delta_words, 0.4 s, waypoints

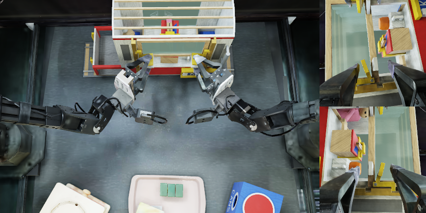R 100 774 332, -67 7 74, -4 -100 6, 47. L -30 778 334, 65 7 75, -5 100 -5, 48. Camera 976, 0 96 26, 100 0 0

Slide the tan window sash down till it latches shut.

R left 1 down 1 tipaway 0 open 1 L left 1 up 5 away 2 tipright 1 open 1
